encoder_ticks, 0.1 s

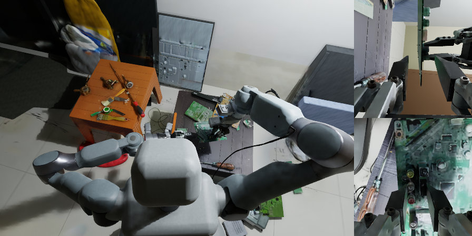R joints -74 -56 32 116 70 3 -58, 328 -218 165, -7 30 -95, 98 17 -1, 23. L joints 6 -34 50 -127 -153 10 -6, 330 -125 165, 17 -97 -17, 3 -16 99, 31. Camera -111 -11 1100, 50 -3 -86, -4 -100 1
1209,1411,2409,3370,2843,2080,1383,23,2119,1664,2620,599,309,2159,1980,31

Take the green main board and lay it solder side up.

1209,1411,2409,3370,2843,2080,1383,0,2156,1617,2585,616,324,2148,1948,30
